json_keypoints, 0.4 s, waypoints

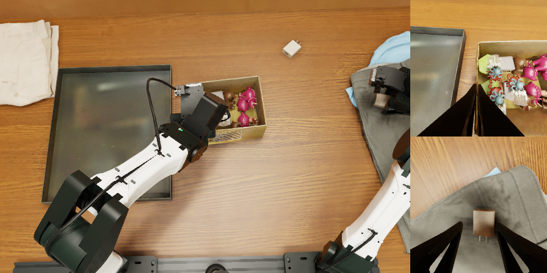R 410 -462 56, 6 16 -99, 94 -34 0, 58. L 370 60 90, 65 5 -76, 6 -100 -1, 5. Camera 17 29 898, 34 0 -94, -2 -100 -1
{"right": {"points": [403.0, -480.9, 174.4, 373.3, -448.3, 56.2, 446.8, -474.9, 56.2]}, "left": {"points": [291.4, 54.5, 181.0, 370.3, 48.0, 90.1, 368.8, 72.7, 90.3]}}

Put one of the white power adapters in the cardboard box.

{"right": {"points": [405.2, -481.6, 151.5, 378.5, -449.4, 33.7, 443.3, -474.5, 32.7]}, "left": {"points": [291.2, 54.4, 180.9, 369.9, 50.1, 89.9, 368.7, 70.1, 90.1]}}
